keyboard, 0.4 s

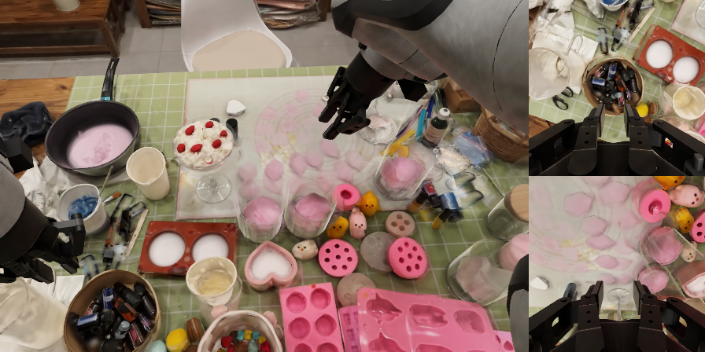R 124 529 462, -41 91 -5, 11 0 -99, 35. L -269 459 157, 0 100 0, 90 0 43, 24. Camera 721, 0 84 54, 100 0 0

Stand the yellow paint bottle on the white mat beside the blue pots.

R> d49 r8 s28 e1 x1
